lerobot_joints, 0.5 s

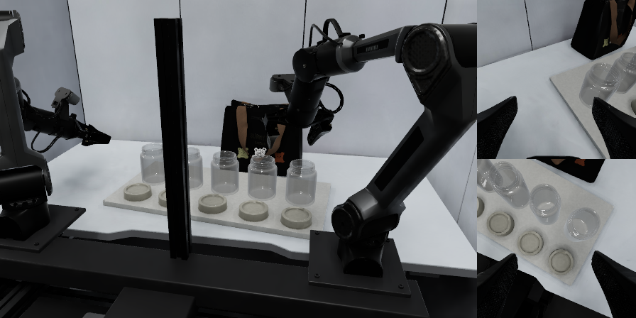R joints 37 66 -44 -11 47 15, 235 -175 208, 46 21 -86, 41 -91 0, 89. L joints 39 101 -42 94 -60 -39, 358 349 149, 72 -55 -43, -60 -80 1, 93. Camera -576 -188 487, 92 14 -38, 16 -99 1
{"right_j1.pos": 36.7, "right_j2.pos": 65.8, "right_j3.pos": -44.5, "right_j4.pos": -11.1, "right_j5.pos": 46.9, "right_j6.pos": 14.9, "right_grip.pos": 89, "left_j1.pos": 39.1, "left_j2.pos": 101.1, "left_j3.pos": -41.9, "left_j4.pos": 94.1, "left_j5.pos": -60.3, "left_j6.pos": -39.1, "left_grip.pos": 93}

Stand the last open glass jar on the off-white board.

{"right_j1.pos": 33.6, "right_j2.pos": 63.2, "right_j3.pos": -44.0, "right_j4.pos": -9.8, "right_j5.pos": 48.3, "right_j6.pos": 12.1, "right_grip.pos": 89, "left_j1.pos": 39.1, "left_j2.pos": 101.1, "left_j3.pos": -41.9, "left_j4.pos": 94.1, "left_j5.pos": -60.3, "left_j6.pos": -39.1, "left_grip.pos": 93}
